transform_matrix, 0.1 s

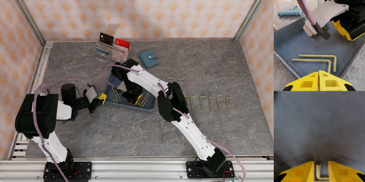R 336 12 15, -11 -15 -98, 84 -54 -1, 18. L 335 169 55, 47 -81 -36, -87 -49 -6, 0. Camera -149 9 952, 50 0 -87, -1 -100 0
right matrix: 0.532 0.839 -0.114 0.336 0.826 -0.544 -0.151 0.012 -0.189 -0.014 -0.982 0.015; gripper: 0.018
left matrix: 0.124 -0.872 0.473 0.335 -0.338 -0.485 -0.806 0.169 0.933 -0.060 -0.356 0.055; gripper: 0.000

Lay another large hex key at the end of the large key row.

right matrix: 0.520 0.844 -0.134 0.327 0.827 -0.536 -0.168 0.007 -0.214 -0.024 -0.977 0.021; gripper: 0.016
left matrix: 0.214 -0.862 0.460 0.327 -0.357 -0.507 -0.784 0.173 0.909 0.003 -0.416 0.037
